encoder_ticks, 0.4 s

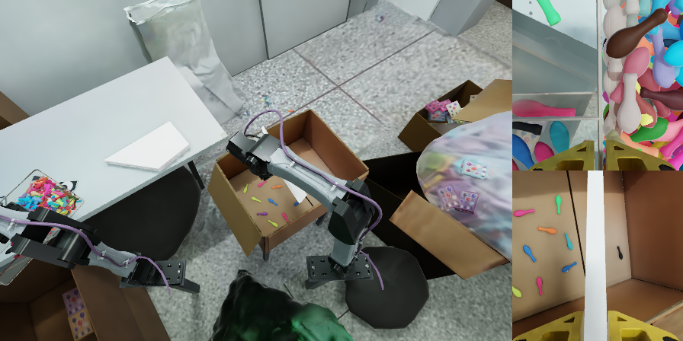R joints 49 102 95 -77 33 20, 299 -108 206, 47 -29 -83, 32 -82 47, 9. L joints 72 97 91 -69 3 14, 122 652 196, 13 23 -96, 85 -53 -1, 2. Camera -127 -48 988, 46 0 -89, -3 -100 -2
2601,3213,3134,1173,2426,2279,9,2865,3152,3086,1260,2085,2202,2

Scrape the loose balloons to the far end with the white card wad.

2595,3289,3103,1227,2294,2259,0,2865,3152,3086,1260,2085,2202,0
